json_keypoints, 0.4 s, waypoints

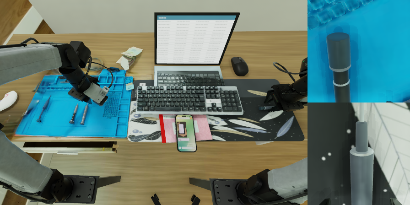R 312 -479 25, 3 -1 -100, -99 -10 -2, 38. L 335 270 34, -3 1 -100, -91 42 3, 39. Camera 56 -5 551, 45 2 -89, 2 -100 -1
{"right": {"points": [308.8, -477.7, 145.0, 340.5, -476.5, 25.7, 283.3, -482.4, 24.3]}, "left": {"points": [337.6, 268.0, 153.7, 307.6, 282.0, 34.6, 361.4, 257.3, 32.8]}}

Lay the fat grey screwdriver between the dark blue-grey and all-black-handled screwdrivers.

{"right": {"points": [308.8, -475.8, 133.2, 338.7, -473.6, 13.4, 280.7, -479.3, 13.0]}, "left": {"points": [340.5, 268.6, 169.9, 310.2, 262.3, 50.1, 368.6, 275.9, 49.6]}}
